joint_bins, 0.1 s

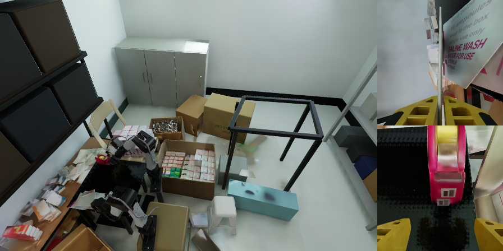R joints -29 89 43 -7 -10 -13, 345 -338 85, 62 -13 -78, -21 -98 -1, 59. L joints -19 100 25 54 11 93, 376 26 87, 80 -47 -37, -32 18 -93, 3. Camera -229 623 1300, -1 -74 -67, -100 1 0

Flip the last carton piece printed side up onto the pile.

129 137 131 134 128 128 163 128 130 128 130 128 128 119
